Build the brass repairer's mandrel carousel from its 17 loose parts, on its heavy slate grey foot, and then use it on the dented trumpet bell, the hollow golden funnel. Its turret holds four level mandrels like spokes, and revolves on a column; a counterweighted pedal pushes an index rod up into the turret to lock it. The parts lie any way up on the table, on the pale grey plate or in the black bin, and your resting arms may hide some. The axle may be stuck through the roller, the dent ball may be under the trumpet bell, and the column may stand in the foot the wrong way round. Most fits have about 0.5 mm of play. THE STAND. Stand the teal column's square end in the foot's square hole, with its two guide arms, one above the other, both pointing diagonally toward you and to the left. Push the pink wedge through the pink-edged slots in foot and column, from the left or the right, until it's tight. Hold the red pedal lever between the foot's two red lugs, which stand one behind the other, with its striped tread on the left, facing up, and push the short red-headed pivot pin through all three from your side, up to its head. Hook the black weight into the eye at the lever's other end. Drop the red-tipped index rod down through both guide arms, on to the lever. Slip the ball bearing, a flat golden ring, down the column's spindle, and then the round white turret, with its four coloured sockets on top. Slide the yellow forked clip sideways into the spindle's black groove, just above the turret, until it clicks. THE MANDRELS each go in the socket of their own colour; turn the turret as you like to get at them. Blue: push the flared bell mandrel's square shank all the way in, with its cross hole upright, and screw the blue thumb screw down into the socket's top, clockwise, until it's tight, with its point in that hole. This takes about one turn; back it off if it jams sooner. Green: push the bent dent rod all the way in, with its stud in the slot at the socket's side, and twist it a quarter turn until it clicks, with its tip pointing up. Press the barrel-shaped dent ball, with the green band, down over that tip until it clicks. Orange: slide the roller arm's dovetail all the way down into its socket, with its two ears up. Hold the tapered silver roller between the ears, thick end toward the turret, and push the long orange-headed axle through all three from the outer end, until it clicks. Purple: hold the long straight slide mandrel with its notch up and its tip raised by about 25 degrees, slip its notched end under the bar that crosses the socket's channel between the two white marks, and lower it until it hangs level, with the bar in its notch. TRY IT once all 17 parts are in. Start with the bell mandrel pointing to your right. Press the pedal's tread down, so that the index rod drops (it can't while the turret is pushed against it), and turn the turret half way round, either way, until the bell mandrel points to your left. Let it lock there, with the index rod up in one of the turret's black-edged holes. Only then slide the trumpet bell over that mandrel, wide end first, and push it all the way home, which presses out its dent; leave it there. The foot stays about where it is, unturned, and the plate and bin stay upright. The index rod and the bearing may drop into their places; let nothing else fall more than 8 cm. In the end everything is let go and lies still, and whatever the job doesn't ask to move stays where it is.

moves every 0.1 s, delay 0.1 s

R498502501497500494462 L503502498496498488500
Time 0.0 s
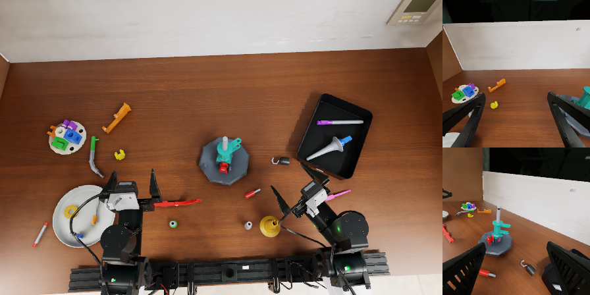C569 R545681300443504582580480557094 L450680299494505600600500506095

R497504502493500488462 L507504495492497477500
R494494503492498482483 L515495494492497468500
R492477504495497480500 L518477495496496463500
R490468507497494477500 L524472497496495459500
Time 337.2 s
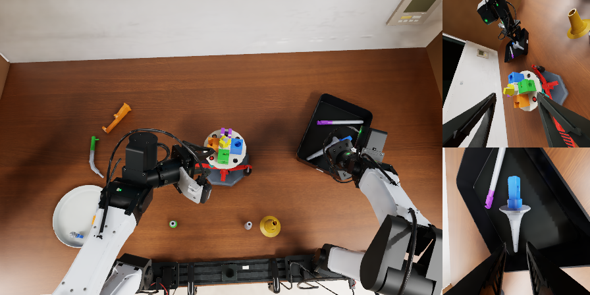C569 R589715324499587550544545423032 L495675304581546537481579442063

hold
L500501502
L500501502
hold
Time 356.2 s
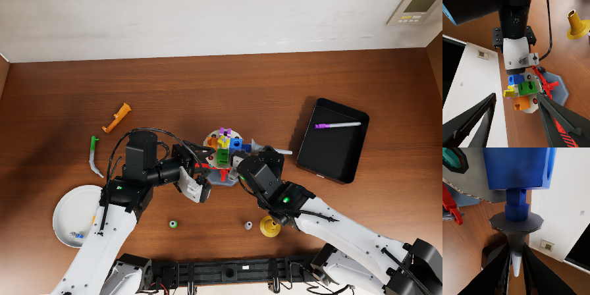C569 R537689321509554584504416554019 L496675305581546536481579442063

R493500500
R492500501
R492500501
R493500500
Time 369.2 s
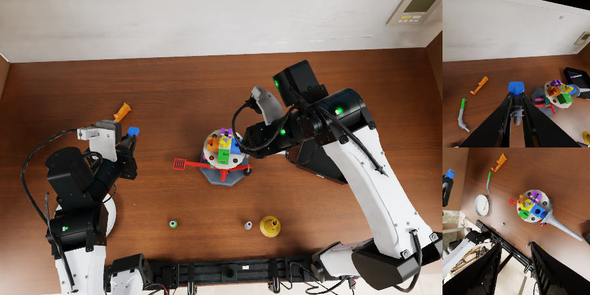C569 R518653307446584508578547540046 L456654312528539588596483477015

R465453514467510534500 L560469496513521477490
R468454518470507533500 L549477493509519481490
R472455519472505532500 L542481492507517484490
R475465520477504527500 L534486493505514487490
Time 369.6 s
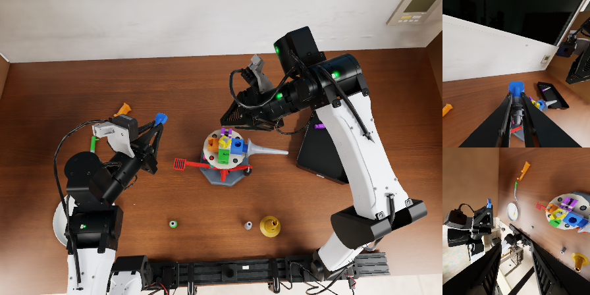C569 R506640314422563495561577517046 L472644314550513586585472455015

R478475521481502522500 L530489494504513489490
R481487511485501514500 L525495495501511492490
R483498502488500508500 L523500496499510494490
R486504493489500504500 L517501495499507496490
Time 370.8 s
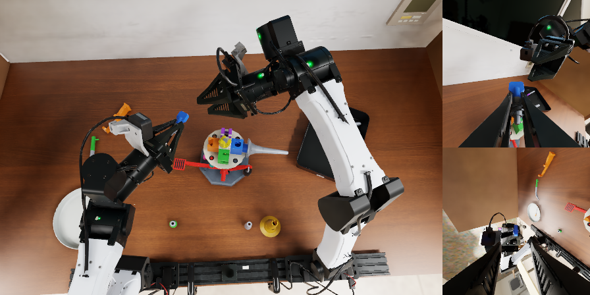C569 R493637321411543487544590498046 L483642313563503578573463443015

R502496495 L501497498
R501499498 L500497498
L500497499
R500502500 L499498500
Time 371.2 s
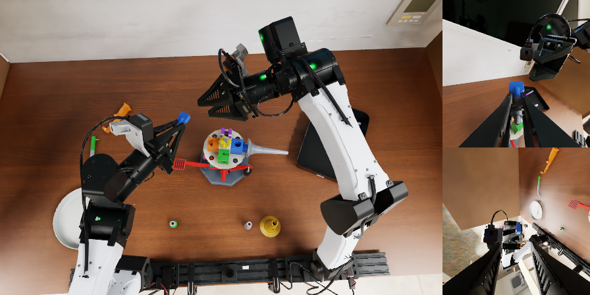C569 R494635319410541485542591497046 L483641313564502577572464441015

hold
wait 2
R499503501497502499500
R497506501495503500500
R489508499496503500500
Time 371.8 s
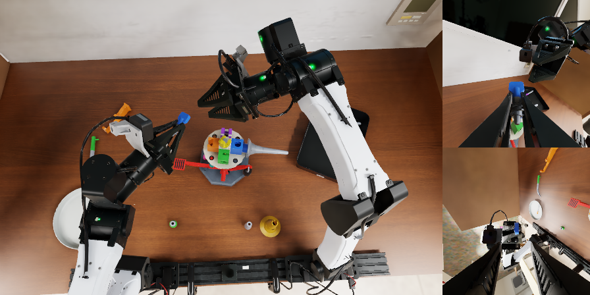C569 R493636319410541485542590495046 L483641312564502577572464441015

R484508496497502499500
R483507494497501499500
R485506497
R488506500498502498500
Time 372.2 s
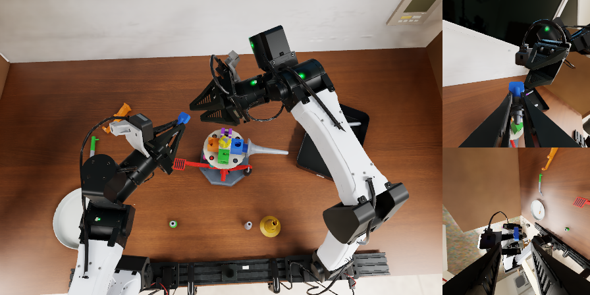C569 R489638318409539485541591492046 L483641312564502577572464441015

R490506500499502498500
R491506500
R492506501
R491504500
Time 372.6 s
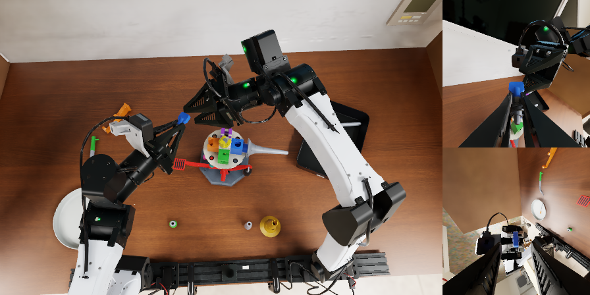C569 R486640317409539484541591490046 L483641312564502577572464441015

R491504500
R493503500
R496502501
R498501502
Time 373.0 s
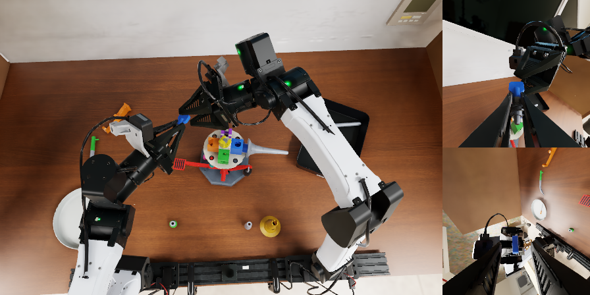C569 R483641316410540484541590490046 L483641312564502577572464441015

R498501502
R498501502
hold
hold
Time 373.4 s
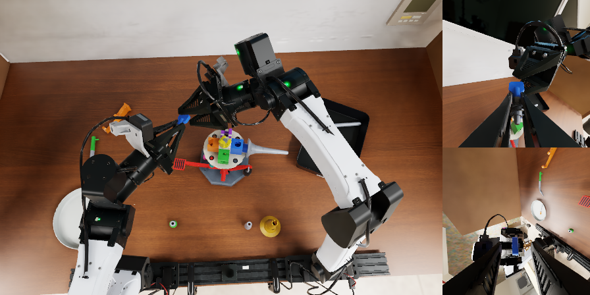C569 R483641317410540485542590490046 L483641312564502577572464441015

R500500501501500499460
R500499501501500500460
R500499500501500500478
R500499500501500500492 L500498500
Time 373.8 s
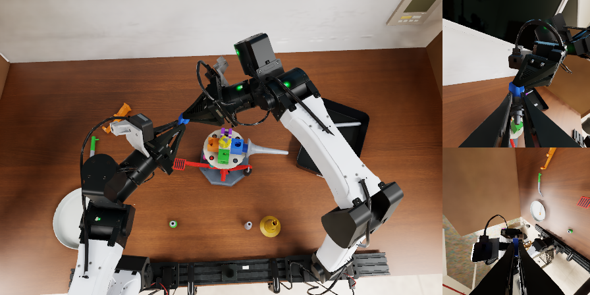C569 R483642317410541486543590490008 L484641312564502577572463441015

R500499500501500500493 L500498500
R500499500500500500493 L499498500
L499498501
L499498500
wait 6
L500499500501500501514
L500499500501500501511
L500500500501500501508
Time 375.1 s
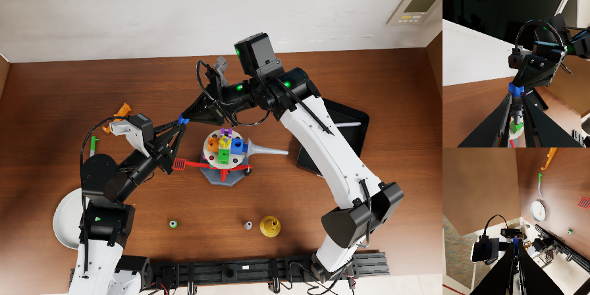C569 R483641317410541486543590491008 L484640312564501577572464440021

L500504500
L500505500
L500505500
L500505500
L500505500
L500505500
L500505500
L500505500
L500505500
L500504500
L500504500
L500504500
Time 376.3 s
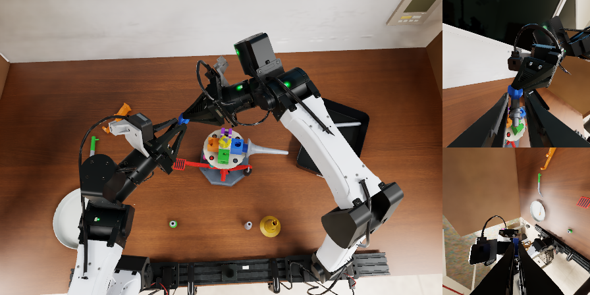C569 R483641317410541486543590490007 L484640312564501577572465440026

L500504500
L500503500
L500502500
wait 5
R508502504513500496494 L498501495499501500500
R517503507525501493494 L496503490498502500500
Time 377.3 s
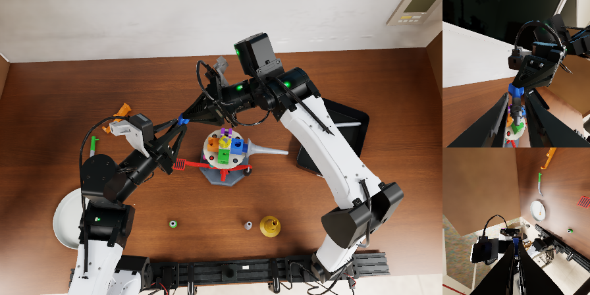C569 R483641317410541486543590491007 L483641312564502577572465440026

R524503509536500490494 L494501485499503500500
R528502508541499488494 L493500482500504500500
R532505507544498485494 L488502482497502498500
R535511509544498482494 L483506484494498497500
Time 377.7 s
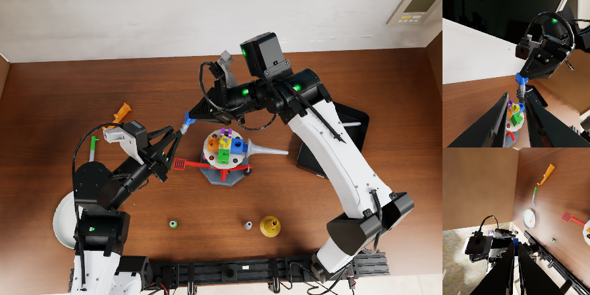C569 R488640318413549498548585520007 L480642308564504577572463442026

R537520511543497478494 L498516483487501494538
R537526513542497476493 L514524483483505491538
R538530515541496474493 L530537491476510492519
R538530516540495473493 L541547499472512494500
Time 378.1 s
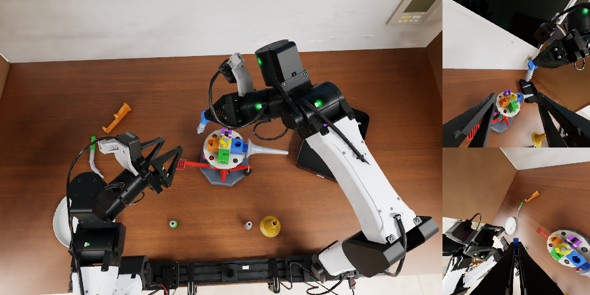C569 R496641319421558518558561555008 L480647302565511575570451448063

R537532516539495472493 L540550505472512497500
R536535515538495471493 L535550508474510499500
R534547509529496473493 L528542506479508500500
R532557503522496474493 L526537504482508501500
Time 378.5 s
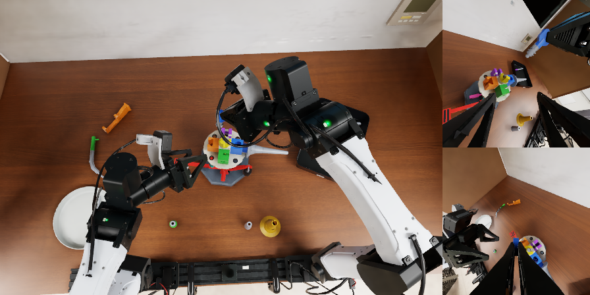C569 R505647323432562539562521575008 L492663303575531559561433457064

R525560500511498480493 L520528503487507501500
R520557498505499484493 L516524504489506501500
R514545498501500489493 L511511504495504500500
R512536497500501492493 L508501502499503499500
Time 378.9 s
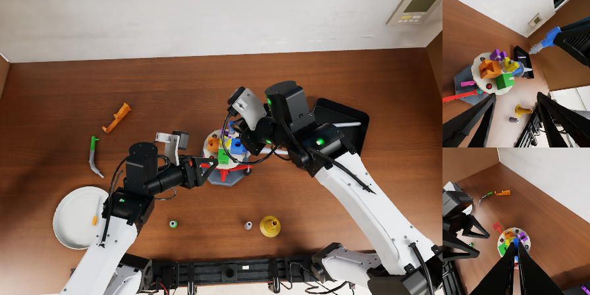C569 R511661323440566545561501579008 L497675304577542548560428466064

R510527498499501494493 L506493501502502498500
R510525496498502495493 L505493501501502499500
R509520497499502495493 L505494501
R509517498499502495493 L505494501501502499500
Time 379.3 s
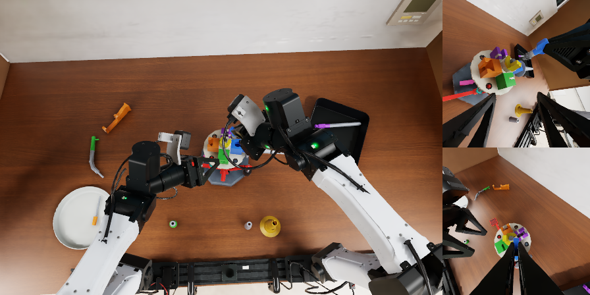C569 R512667323442568544561500579008 L498676304577543547560427467064

R508513498499502496493 L504494501
R508512498499501496493 L503493502
R508512498499501496493 L502493502
R508512498499501496493 L502494502
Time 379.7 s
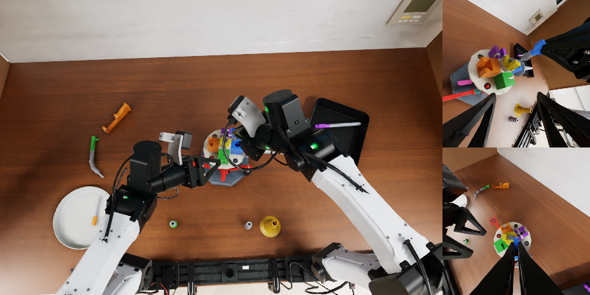C569 R512668323442569544561500579008 L499676304578542546560427466064

R507511499500501497493 L501496500
R505507499 L500498500
R502503500
hold
